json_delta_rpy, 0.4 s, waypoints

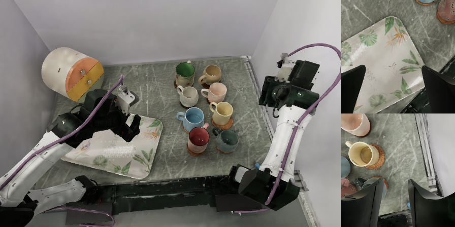R 256 -422 283, 68 -16 -72, -24 -97 -1, 39. L 213 104 250, 50 -53 -69, -73 -68 1, 90. Camera -140 -40 909, 50 -2 -87, -7 -100 -2

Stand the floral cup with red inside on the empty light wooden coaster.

{"right": {"position": {"x": 0.0, "y": 0.1, "z": 0.1}}, "left": {"position": {"x": 1.0, "y": -0.9, "z": 2.2}, "rotation": {"roll": -0.1, "pitch": -0.7, "yaw": 0.2}}}
